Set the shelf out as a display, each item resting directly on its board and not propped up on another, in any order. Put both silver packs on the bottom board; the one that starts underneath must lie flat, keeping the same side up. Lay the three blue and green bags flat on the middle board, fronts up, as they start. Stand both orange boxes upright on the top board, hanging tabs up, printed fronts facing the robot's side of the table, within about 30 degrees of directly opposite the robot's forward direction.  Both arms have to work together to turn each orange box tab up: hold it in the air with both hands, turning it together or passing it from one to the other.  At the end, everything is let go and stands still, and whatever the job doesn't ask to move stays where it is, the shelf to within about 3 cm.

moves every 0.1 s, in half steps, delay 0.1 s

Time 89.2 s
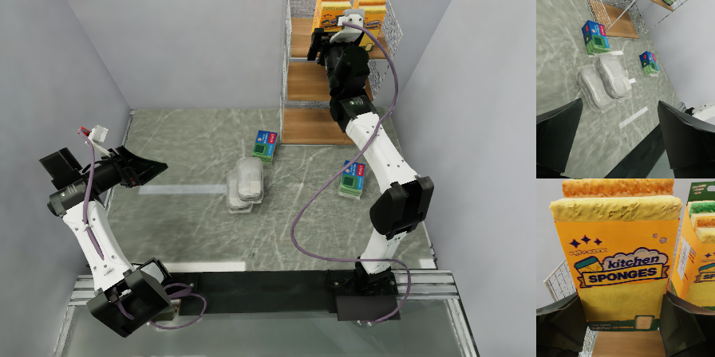C560 R538614433493474596600501508067 L428658355565518573563434460083

R494522558494496497490 L502510500491504489500
R492514554 L500508500493502491500
R491516549496494498490 L500504500495500493500
R491522545496494498490
R492522535494494497490
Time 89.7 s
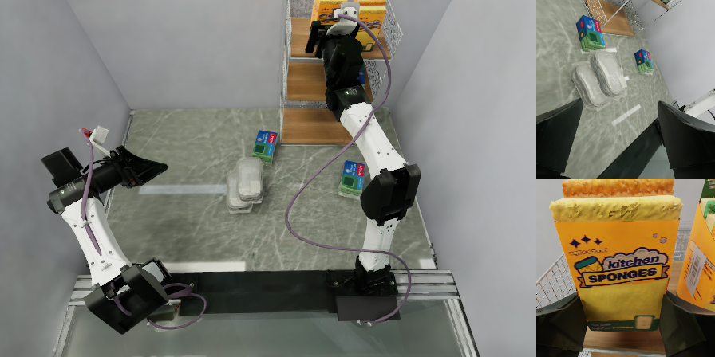C560 R538616442494474597600501506067 L428659355567518572560430461083

R493524527496494498490
R494524521496494498490
R496526520496494500490
R494532519
R496538522
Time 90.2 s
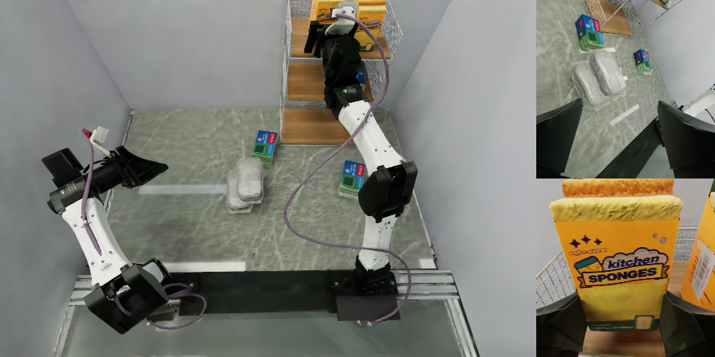C560 R538618444494475597600501507067 L428659355568518572559429462083

R494538521
R496532520498496498519
R496520518500496498519
R494518515500496498517
R496522518
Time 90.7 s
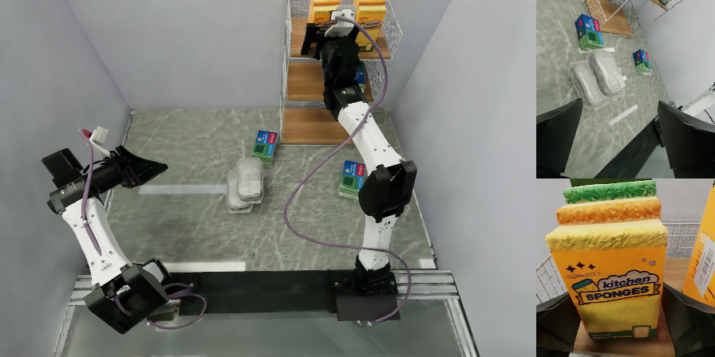C560 R538619445494475597600502507084 L428659355567518572559429462083

R494526517496496498500
R496528518494496497500
R496526516494496497500
R497518510
R498506502
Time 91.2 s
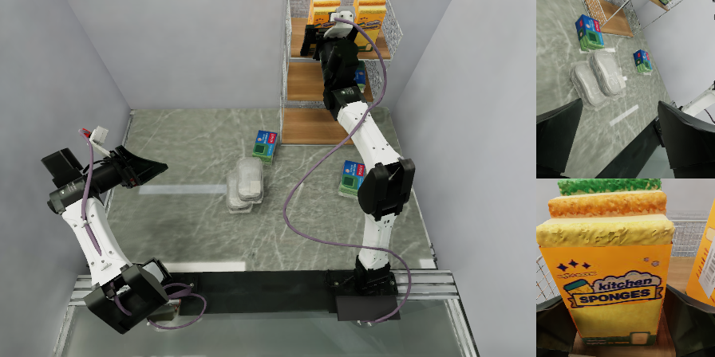C560 R538622447492476597600501508085 L428659355567518572559429462083

R498498498
R498498496
R500498496
R500498496
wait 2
R500496496
R500496496
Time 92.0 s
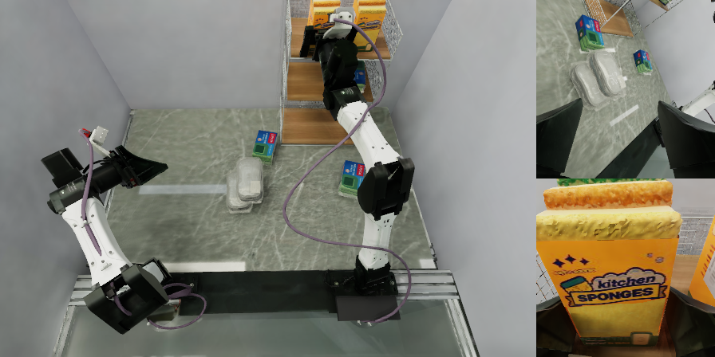C560 R537623447491477597600501509085 L428659355567518572559429462083

R500494496
R500494496
R502492496
R500492496
R503494468
R506492438
R511490411
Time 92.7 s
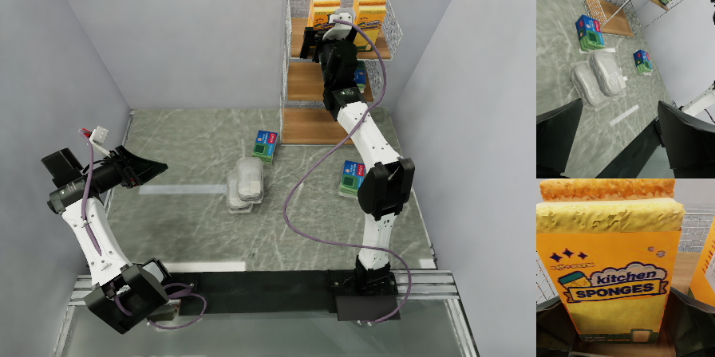C560 R537625446491479597600500509085 L428659355567518572559429462083

R512476421506502503500
R508474420510502503500
R506480420512502503500
R509500412508502503500
R507488432508502503500
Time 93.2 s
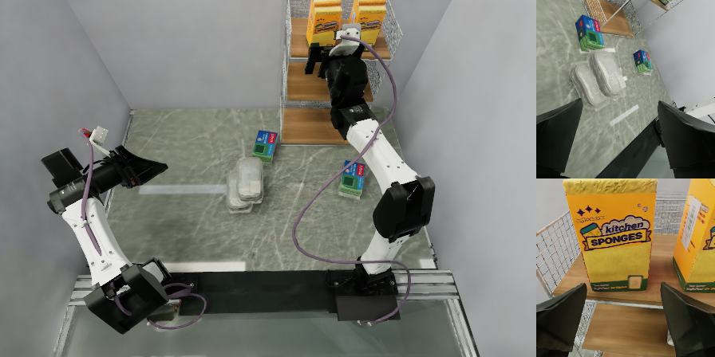C560 R540626430490481598600500510085 L428659355567518572559429462083

R516496441508506503500
R523518452506508503500
R529556451498510502500
R522542466500508502500
R523534468502508502500
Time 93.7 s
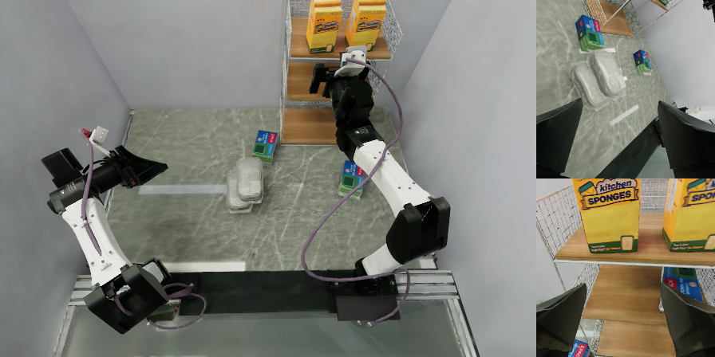C560 R543633419493484598600500507085 L428659355567518572559429462083

R528532467502508504500
R534552459500510504500
R531538469500510504500
R531538471502510504500
R533540471501510506500
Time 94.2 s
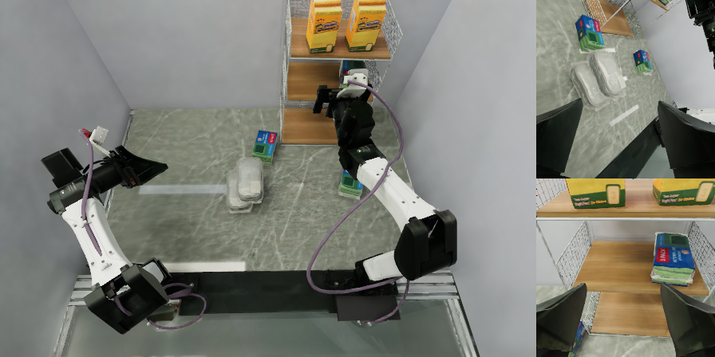C560 R547644411496489599600500504085 L428659355567518572559429462083

R540558464497512506500
R535542471500510504500
R537538472500512504500
R537542470500512504500
R544560464498512504500
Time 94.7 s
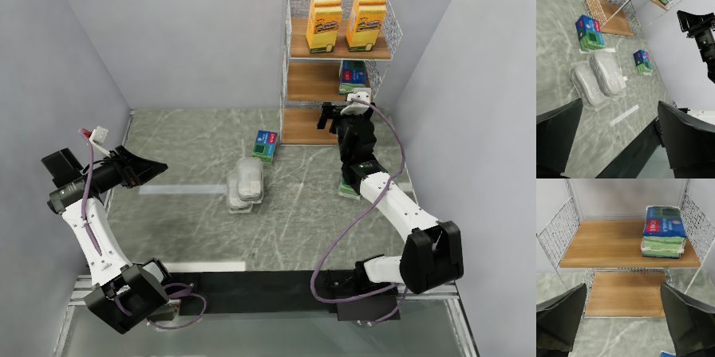C560 R552655405499495600600500501085 L428659355567518572559429462083

R537546472500512504500
R537544474500512504500
R537544474500512504500
R542560466498512504500
R537546474498510504500
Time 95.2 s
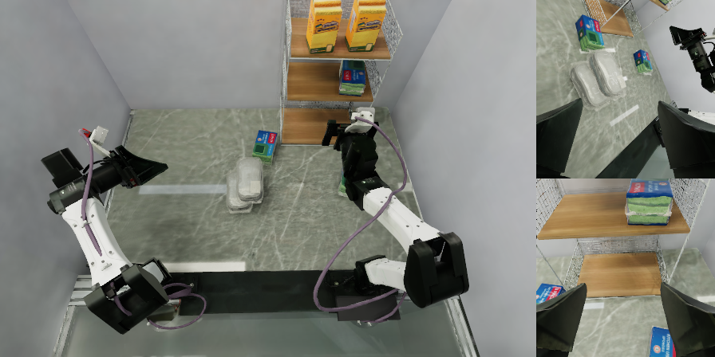C560 R558668398504501600600500496085 L428659355567518572559429462083

R535546473500510504500
R535546473500510504500
R540564464496512502500
R535550473498510502500
R533546473500510502500
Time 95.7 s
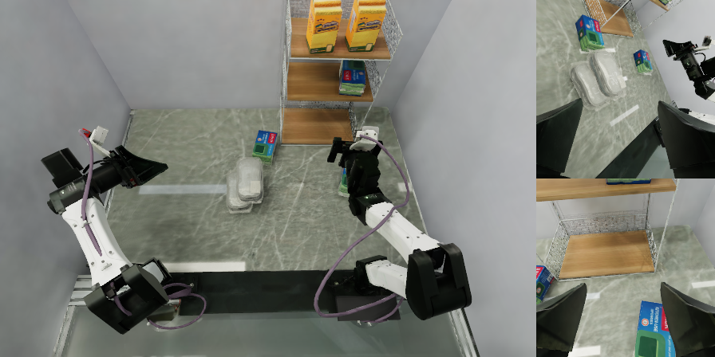C560 R564681390509507599600500491085 L428659355567518572559429462083

R535546473500510504500
R540560466498512504500
R533546473498510502500
R529548477498510502500
R528552479498510502500
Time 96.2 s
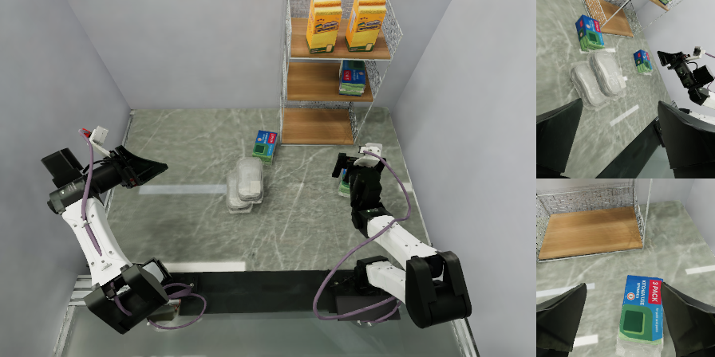C560 R570693384513514598599500486085 L428659355567518572559429462083

R533564475496512502500
R528552481496512502500
R519546492496512502500
R512538499496512502500
R512542501496512502500
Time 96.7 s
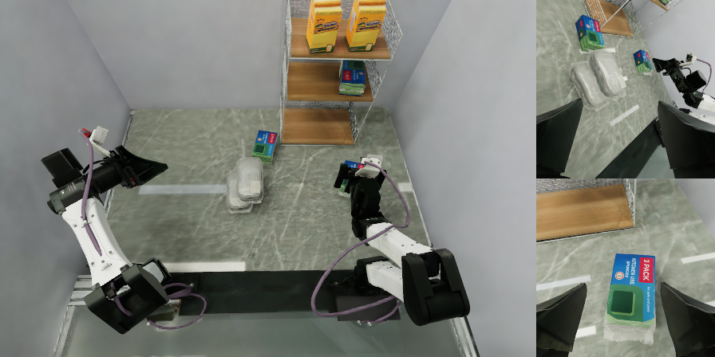C560 R574704380518519597598499482085 L428659355567518572559429462083

R512540499496512502500
R510530501498512502500
R508522503500510502500
R504518502500508500500
R504518500500508500500
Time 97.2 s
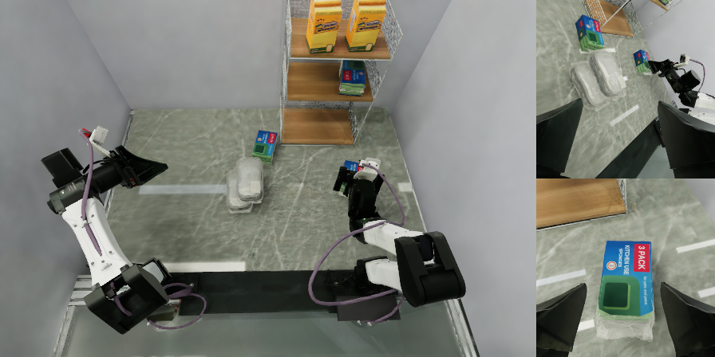C560 R575711379523525594597499477085 L428659355567518572559429462083

R504518500500508500500
R504520498498508500500
R504516498500506500500
R504510498
R504506500
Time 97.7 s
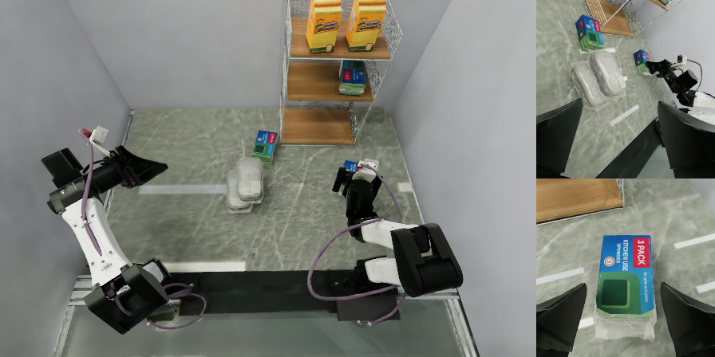C560 R576714379525527593597499475085 L428659355567518572559429462083

R504504500
R504504500
R504506498
R502504498
hold
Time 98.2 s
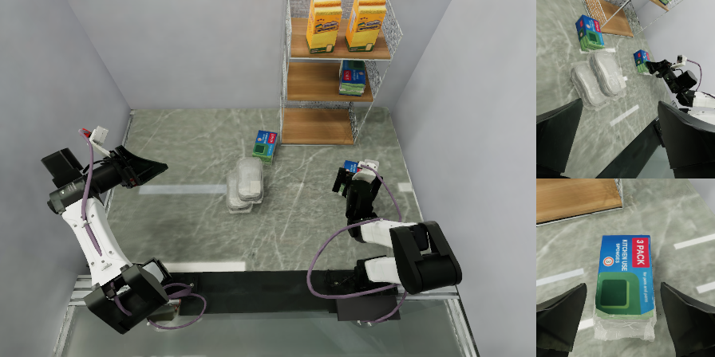C560 R576715379525526593597499474085 L428659355567518572559429462083

hold
hold
hold
hold
hold
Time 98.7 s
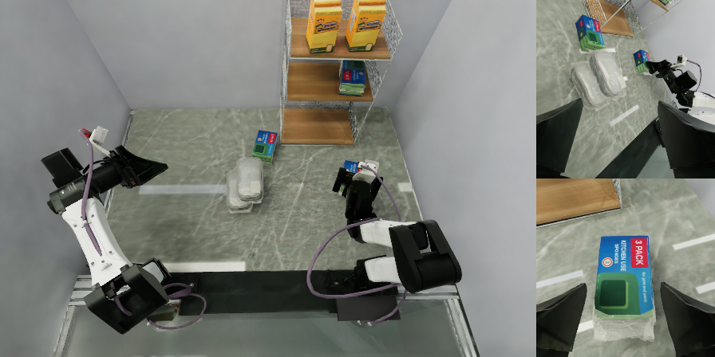C560 R576714379526525593596499473085 L428659355567518572559429462083

R500520502
R500536502
R500550502
R500544504
R499526510510500503500
R499516514514500503500
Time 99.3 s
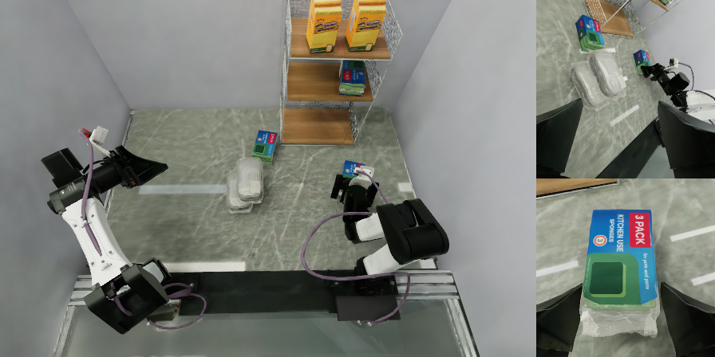C560 R576726378527531591596496473085 L428659355567518572559429462083

R497504514516500504500
R499498514514500503500
R499484512514500503500
R499480512512500503500
R499484508510500501466
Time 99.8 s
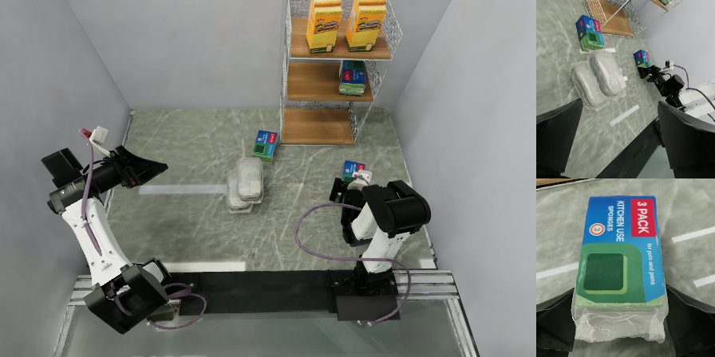C560 R576730378526529592596497473085 L428659355567518572559429462083

R499490506506500501466
R500494504504500500475
R500494504502500500486
R500494504502500500486
R500494502502500500486
R500464502
R500436500
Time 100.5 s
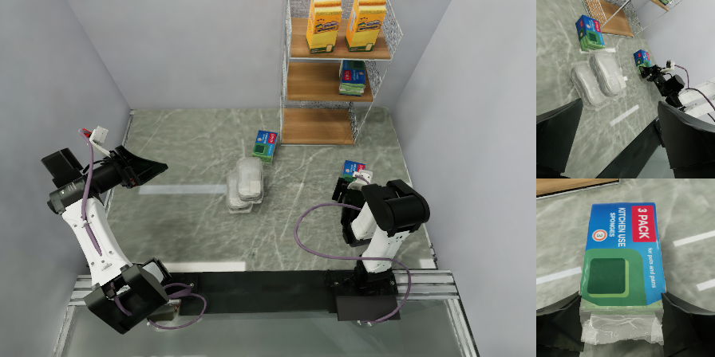C560 R576729379526527593596498473065 L428659355567518572559429462083

R500440500
R500470498
R501522494482500496490
R501540494478500496490
R500524500486500497490
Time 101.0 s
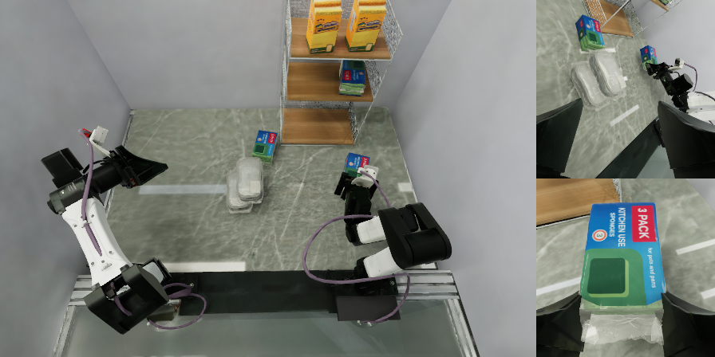C560 R576718379526522594596501473065 L428659355567518572559429462083

R500512504492500497490
R497506506
R498500504
hold
hold
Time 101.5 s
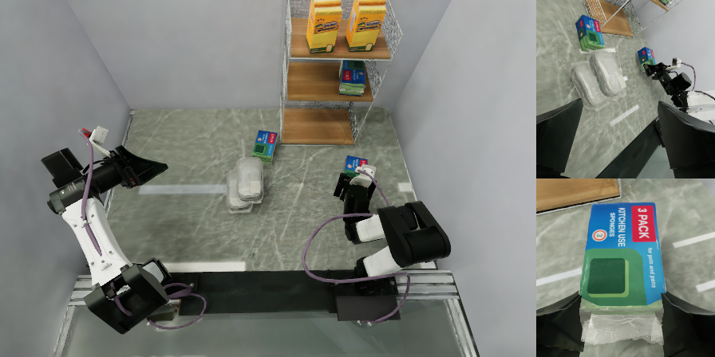C560 R576721379526526593596498473065 L428659355567518572559429462083

R502496502
R502496502
R502496502
R502496500
R502496500
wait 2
R498450502508492501490
R496402504514484499490
R477364512518478498490
R462358520515476495490
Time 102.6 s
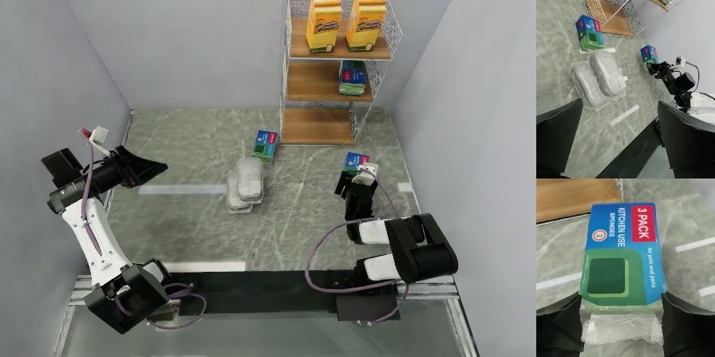C560 R576711380524519595597501475065 L428659355567518572559429462083

R437398526499476492490
R425432526487476491490
R415438529485478490490
R420424530491482491490
R426412533495486491490
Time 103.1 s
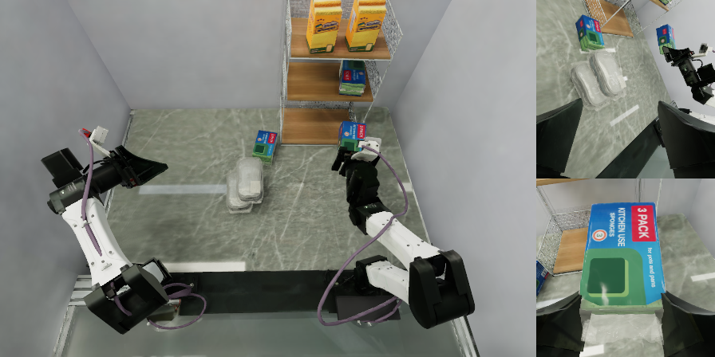C560 R564683387512507599599504488065 L428659355567518572559429462083

R430412535497488490490
R432416537497488490490
R433418541497488490490
R448440555497490490490
R463462567495494491490
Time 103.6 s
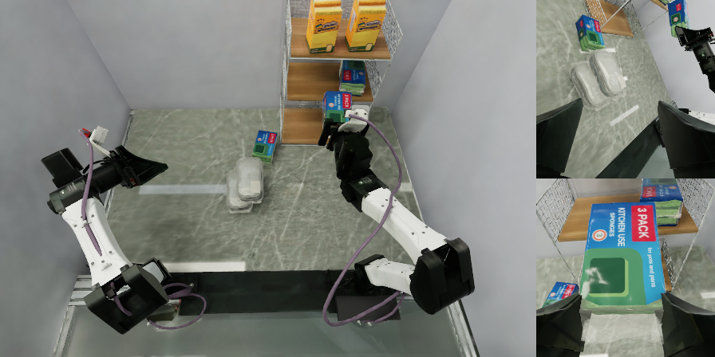C560 R550660396503501600600503497065 L428659355567518572559429462083

R477490562493496491490
R487510569493494491490
R494514576495494493490
R501510589496494496490
R495504570498494498490
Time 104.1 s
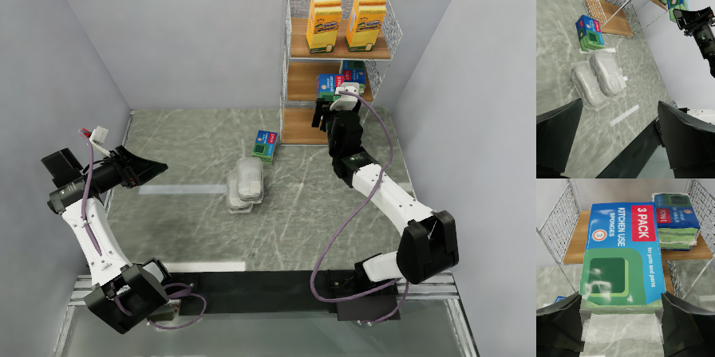C560 R547657409503504600600500497065 L428659355567518572559429462083

R493498568502492498490
R493492572504492498490
R499490588504494498490
R510500596504494498490
R517506588502492498490
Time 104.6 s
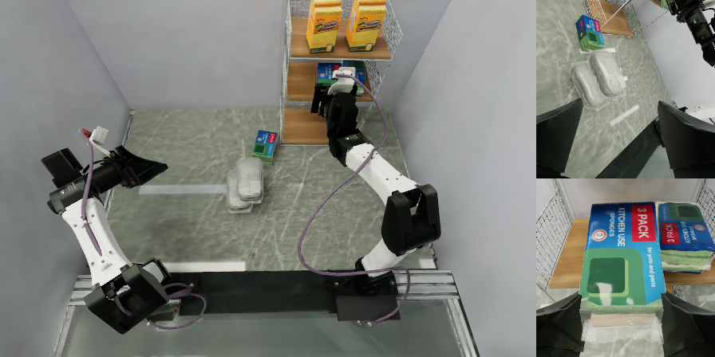C560 R547659425504505600600499496065 L428659355567518572559429462083

R515504564504492500490
R514498556504492500490
R509494547506492501490
R507492547506492501490
R510498541504494498490
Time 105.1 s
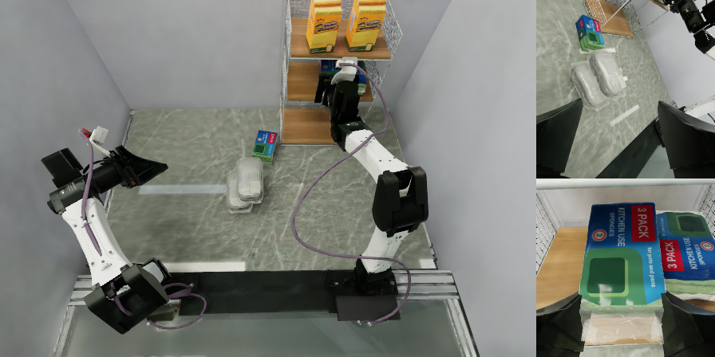C560 R552661437503506600600499497065 L428659355567518572559429462083

R507498529504494498490
R501498524504494498490
R500498520504494498490
R500498522504494498490
R502500522504494498490
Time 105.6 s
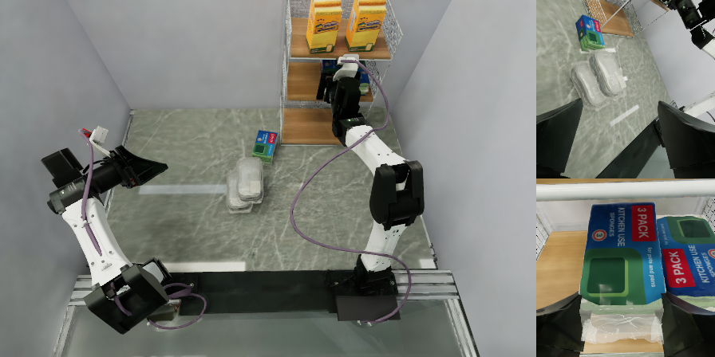C560 R554663442503506600600499497065 L428659355567518572559429462083

R504502523504494500490
R504500523506494501490
R502496518506496501490
R499492514506496501521
R497492510504496498521
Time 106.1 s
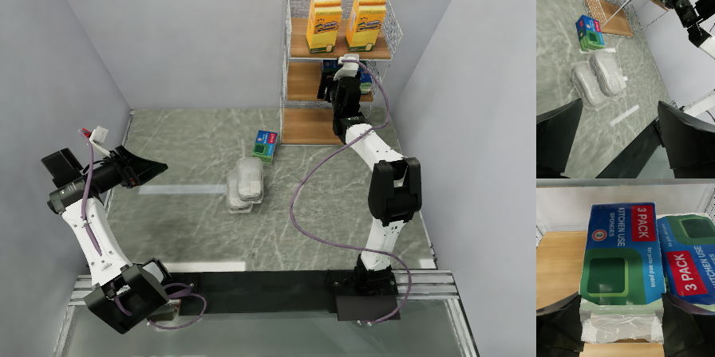C560 R555665444503506600600499497066 L428659355567518572559429462083

R497492508504496498518
R497494508504496498500
R497496508
R497498508
R500500504
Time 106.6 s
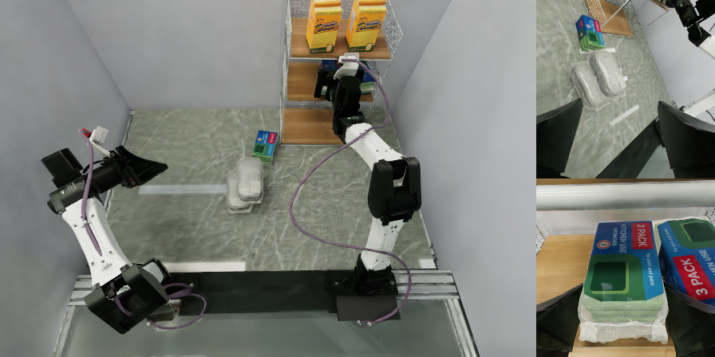C560 R554664445502504600600499498085 L428659355567518572559429462083

R500500502
hold
hold
hold
hold
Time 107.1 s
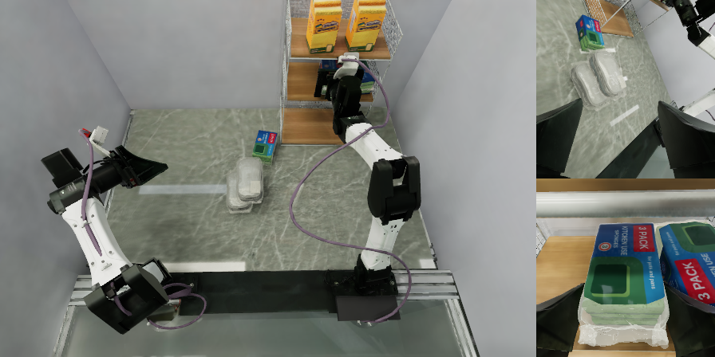C560 R554664446501503600600499499085 L428659355567518572559429462083

R499500470
R500498440
R501500434
R499482413
R500460407508500503500
R497468415506500503500
R491478411
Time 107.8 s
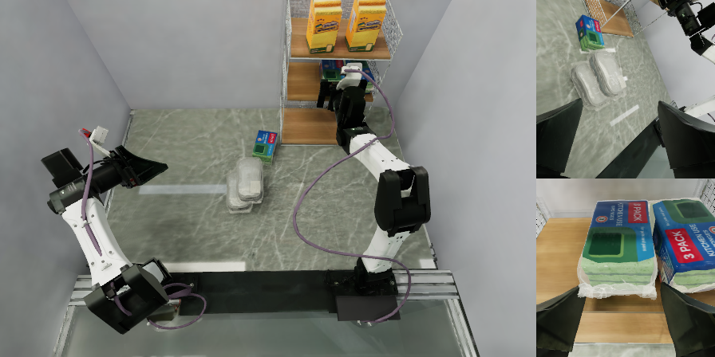C560 R556665434500506600600498500085 L428659355567518572559429462083

R487490410
R488510404
R469512410
R454510419500502502500
R441518426
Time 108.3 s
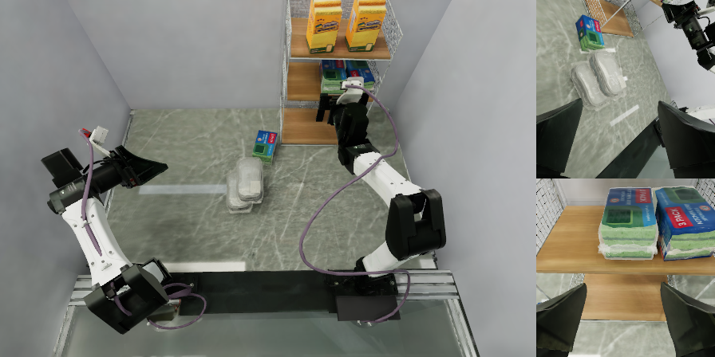C560 R552664419498504600600498502085 L428659355567518572559429462083

R437528429
R441530431498506502500
R443528432498508502500
R467516448498508502500
R471514449500510504500
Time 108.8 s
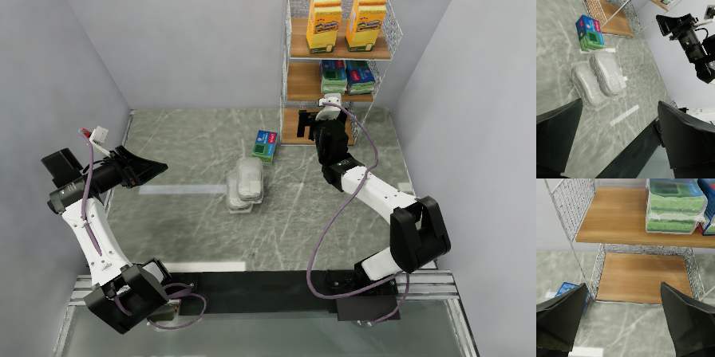C560 R536669408494506600600497506085 L428659355567518572559429462083

R469516447500510504500
R454526435498510504500
R461524446498506504500
R465522446497508506500
R467524448497510506500
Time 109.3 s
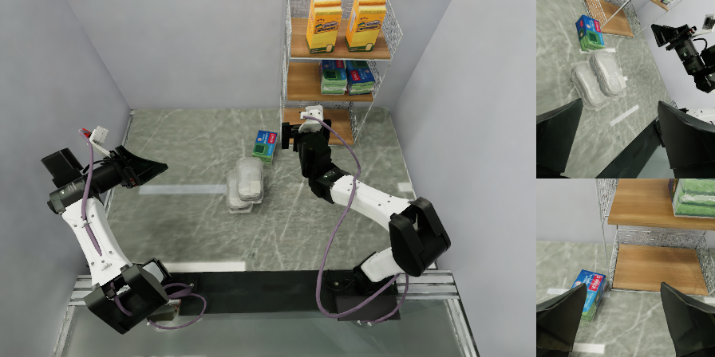C560 R525671400493506600600495507085 L428659355567518572559429462083

R456532439495510506500
R461530448495506506500
R465538450494508503500
R467546452494510501500
R454554443492510501500
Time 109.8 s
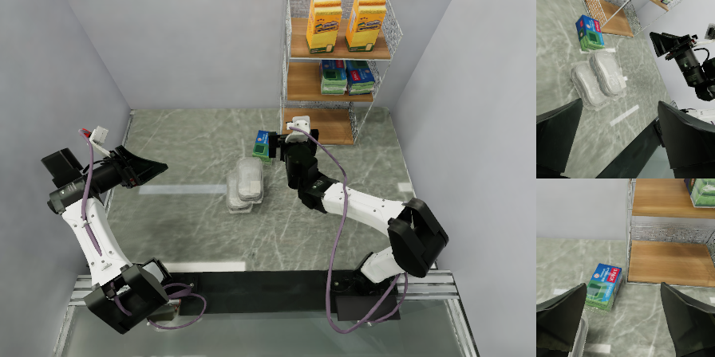C560 R516672392494505600600498507085 L428659355567518572559429462083

R461550452492506499500
R465546452492508499500
R467542454494510501500
R453544445494510501500
R459534453496506502500
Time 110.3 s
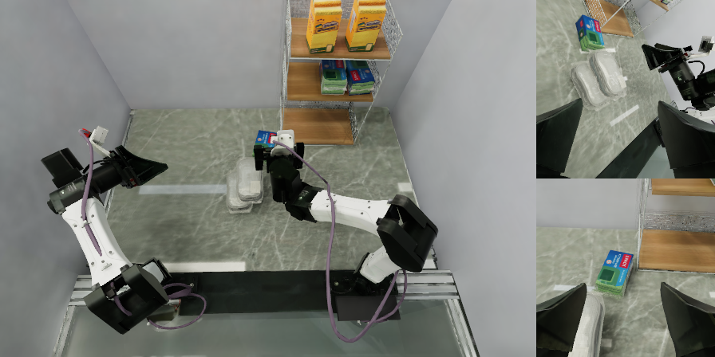C560 R505678383493508599600496507085 L428659355567518572559429462083

R460526456496508504500
R462518458497510506500
R447520448497510506500
R459526453496508502500
R465540454494508497500
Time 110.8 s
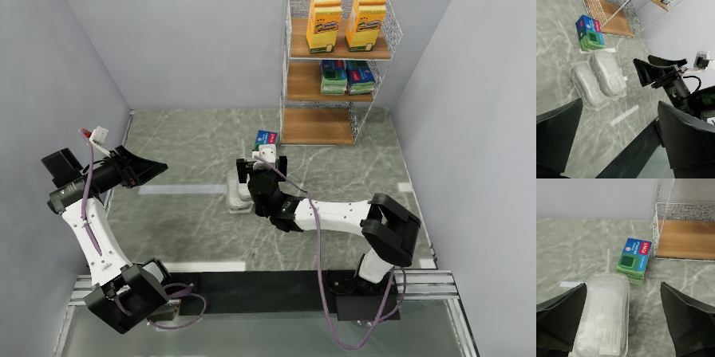C560 R493682374492508599600499508085 L428659355567518572559429462083

R474548461492508495500
R472552461492508495500
R479562466492506495500
R497562476492506495500
R511558487494506495500
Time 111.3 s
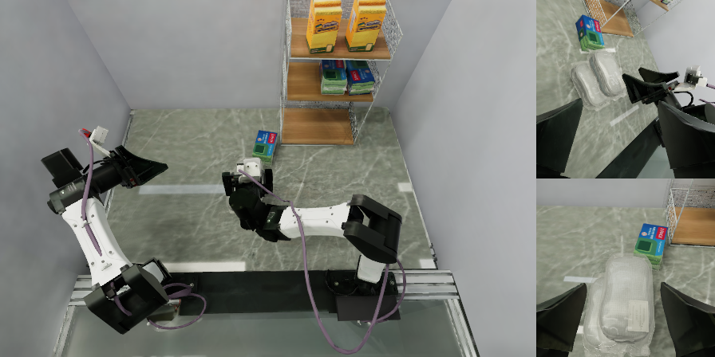C560 R484689368491511599600499509085 L428659355567518572559429462083

R515552490494506495500
R517550490494506495500
R517550490494506495500
R519550490494504495500
R519550488497504494500
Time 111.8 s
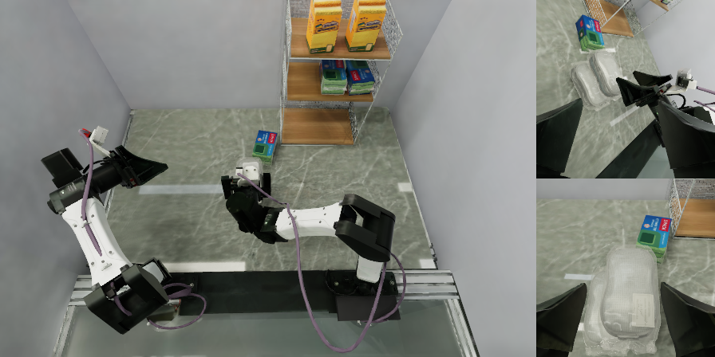C560 R483693368491512599600500509085 L428659355567518572559429462083

R519548488497504494500
R515546490497504494500
R515538490496504496500
R517532490496504496500
R517528488496504496500
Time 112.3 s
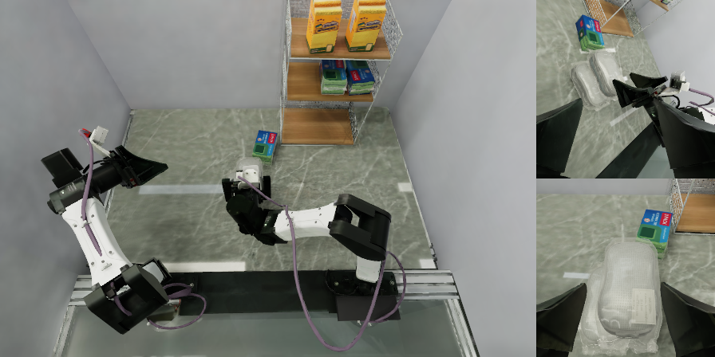C560 R484697368492513599600500509085 L428659355567518572559429462083

R517526488497502494500
R517528488497504494500
R517528488497502494500
R515522490497502494500
R513514493498502496500
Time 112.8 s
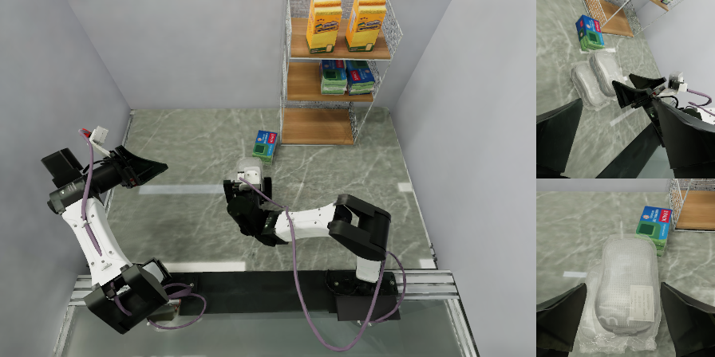C560 R485699367492514599600499509085 L428659355567518572559429462083

R509506495
R506502499
R504500498
hold
hold
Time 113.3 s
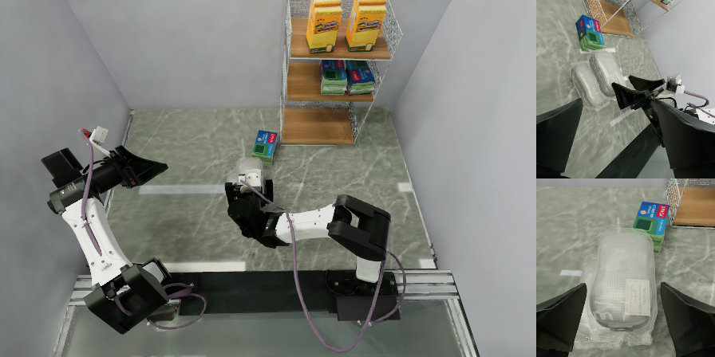C560 R486701367493514599600498508085 L428659355567518572559429462083

hold
hold
R494512501500506500500
R486524501500510500500
R486540501500510500500
R486546503500508500500
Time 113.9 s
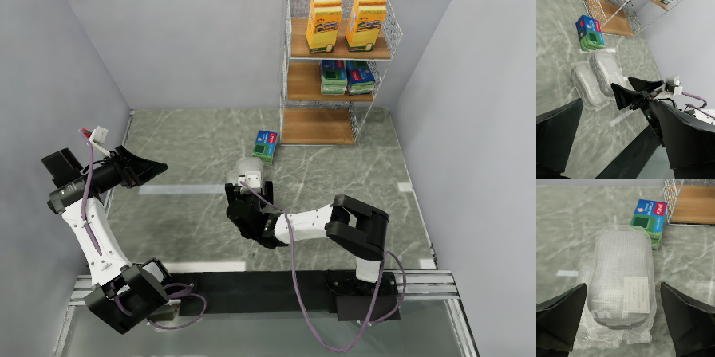C560 R486703366495515599600497505085 L428659355567518572559429462083

R492540503
R493534505502504504500
R489530505501500506500
R490532503
R490530501
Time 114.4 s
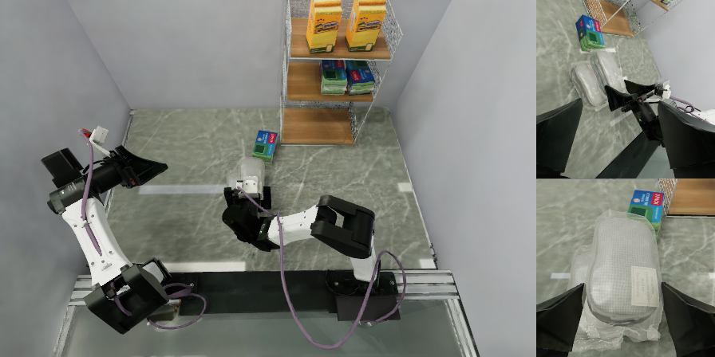C560 R486709366500514599600496501085 L428659355567518572559429462083

R492528499
R492526499496496500475
R492524499496494500475
R492524499496494498479
R492522499496494498483
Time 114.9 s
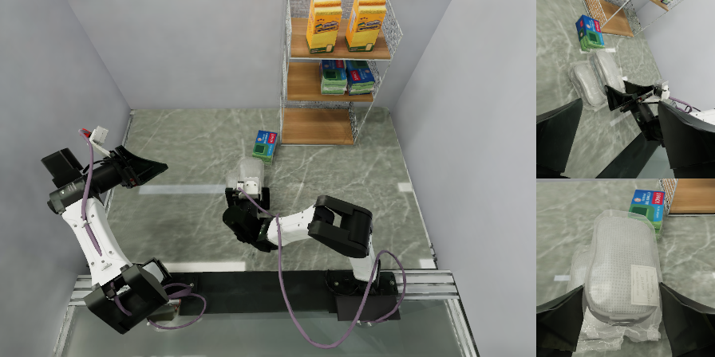C560 R485710367500513599600499500078 L428659355567518572559429462083

R494522499496496498483
R498520500496496496483
R498502498497496494490
R500486498497496494490
R500470496497496494490
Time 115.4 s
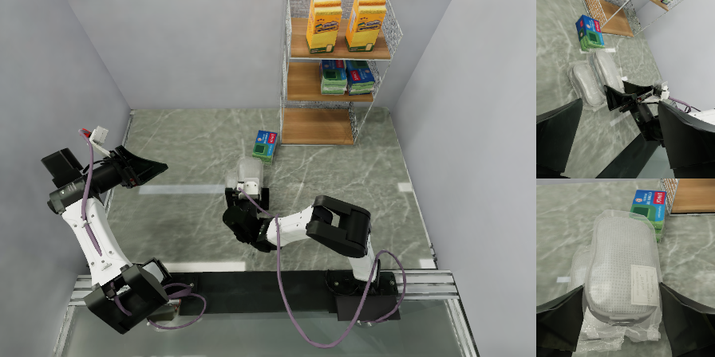C560 R485710367500512599600500500078 L428659355567518572559429462083

R502454496497496494490
R500456496497496494490
R500458498
R496462500
R496462502
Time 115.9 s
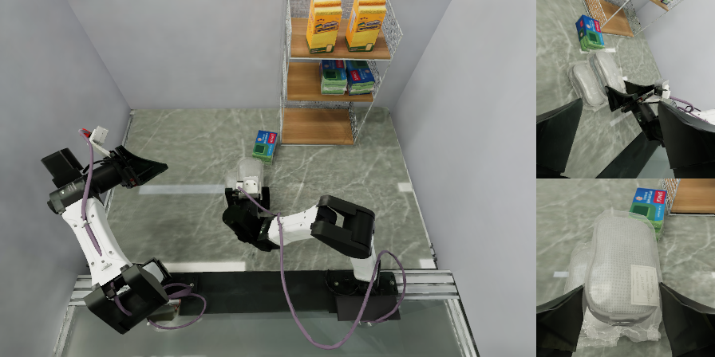C560 R485709366498515599600497502078 L428659355567518572559429462083

R496462502
R496462502
R496462502
R496466502
R496468504503502506490
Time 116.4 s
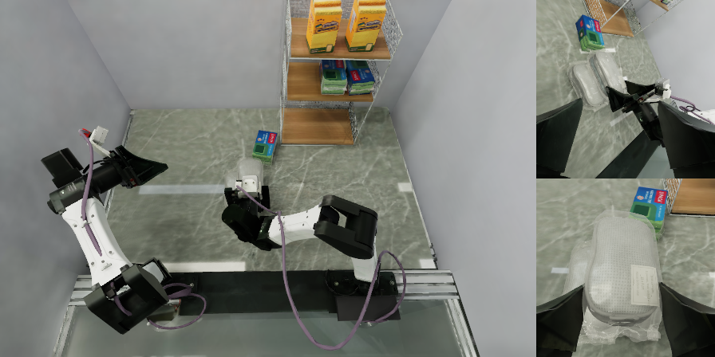C560 R485708366497517599600494504078 L428659355567518572559429462083

R498472504505504509490
R498480504503504506490
R502488502504504504490
R502494502
R504496502
